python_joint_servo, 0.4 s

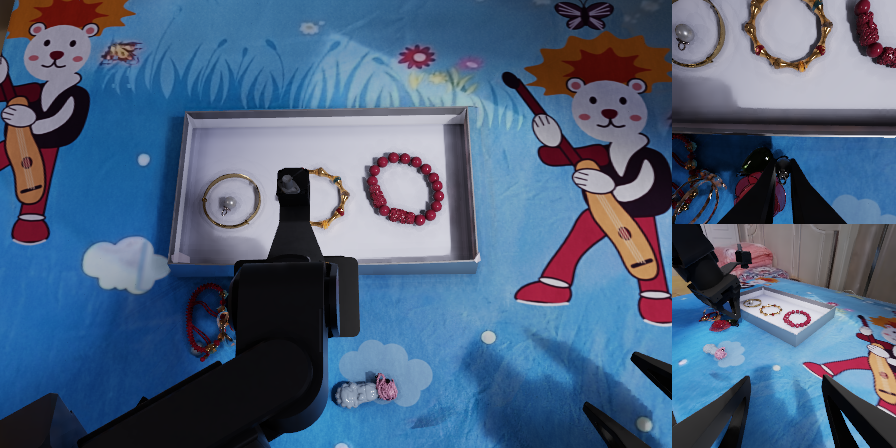R joints -3 42 14 -86 -35 36 -1, 428 -245 97, 69 70 -18, 71 -70 0, 55. L joints 45 -4 -65 71 41 60 -69, 520 16 35, 37 3 -93, 7 -100 0, 11. Camera 292 -60 681, 42 7 -90, 6 -100 -5
right.servo_j([-0.061, 0.725, 0.251, -1.508, -0.610, 0.635, -0.016])
right.gripper.move(0.055)
left.servo_j([0.785, -0.070, -1.141, 1.237, 0.717, 1.055, -1.199])
left.gripper.move(0.011)

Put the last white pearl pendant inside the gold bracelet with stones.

right.gripper.move(0.057)
left.servo_j([0.915, -0.061, -1.108, 1.121, 0.782, 0.874, -1.175])
left.gripper.move(0.005)
